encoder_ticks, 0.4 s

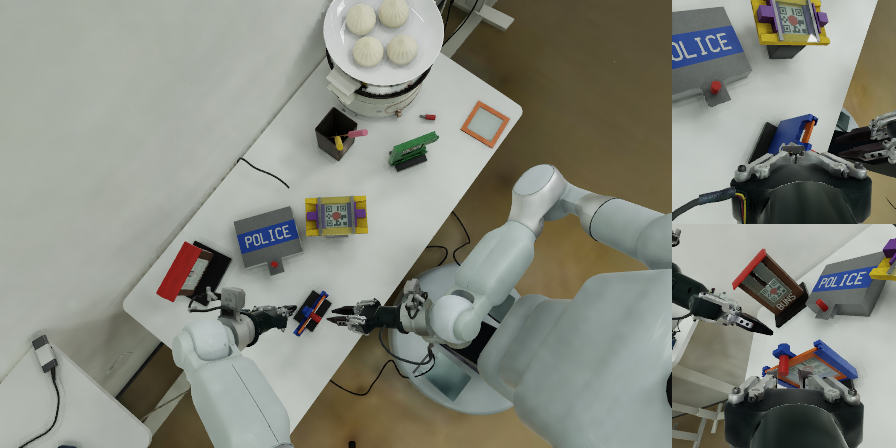R joints -28 76 -53 107 88 22 56, 408 211 163, 70 51 -50, 1 -71 -71, 28. L joints -44 -54 121 -63 -79 22 69, 493 251 172, -26 -44 -86, -81 -39 44, 0. Camera 434 161 1176, 10 -13 -99, -80 -60 0
1725,2907,1440,3261,3054,2293,2686,28,1545,1428,3423,1336,1152,2298,2829,0

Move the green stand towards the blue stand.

1728,2905,1433,3271,3054,2300,2688,28,1534,1425,3436,1342,1143,2292,2833,0
